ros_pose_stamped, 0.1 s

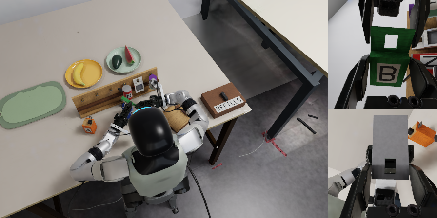R 291 -31 144, 11 99 7, 44 1 -90, 46. L 307 -4 150, 61 -74 28, 43 0 -90, 48. Camera -331 101 1104, 49 -21 -84, -38 -93 1
right_pose: {position: {x: 0.2906, y: -0.0313, z: 0.1438}, orientation: {x: -0.673, y: -0.114, z: -0.203, w: 0.702}}
right_gripper: {position: 0.0457}
left_pose: {position: {x: 0.3065, y: -0.0045, z: 0.1501}, orientation: {x: -0.102, y: 0.589, z: -0.699, w: 0.392}}
left_gripper: {position: 0.0482}

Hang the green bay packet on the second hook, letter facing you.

right_pose: {position: {x: 0.2908, y: -0.0315, z: 0.1438}, orientation: {x: -0.673, y: -0.114, z: -0.204, w: 0.702}}
right_gripper: {position: 0.0002}
left_pose: {position: {x: 0.3082, y: -0.0056, z: 0.1539}, orientation: {x: -0.103, y: 0.588, z: -0.697, w: 0.397}}
left_gripper: {position: 0.0047}
